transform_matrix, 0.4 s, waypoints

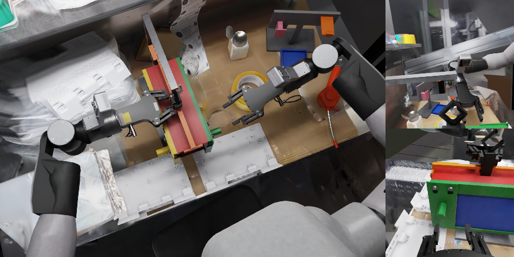R 349 -164 154, 4 94 -34, 100 -3 4, 43. L 424 -39 232, -15 -99 -5, -99 15 -6, 22. Camera 135 75 1077, 24 -13 -96, -49 -87 0
right matrix: -0.027 0.999 0.043 0.349 0.344 -0.031 0.938 -0.164 0.938 0.040 -0.343 0.154; gripper: 0.043
left matrix: -0.063 -0.987 -0.145 0.424 -0.042 0.148 -0.988 -0.039 0.997 -0.056 -0.051 0.232; gripper: 0.022

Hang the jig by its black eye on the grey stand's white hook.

right matrix: -0.043 0.999 0.002 0.342 0.343 0.013 0.939 -0.159 0.938 0.041 -0.343 0.151; gripper: 0.042
left matrix: -0.054 -0.989 -0.139 0.426 -0.048 0.141 -0.989 -0.038 0.997 -0.047 -0.055 0.229; gripper: 0.000
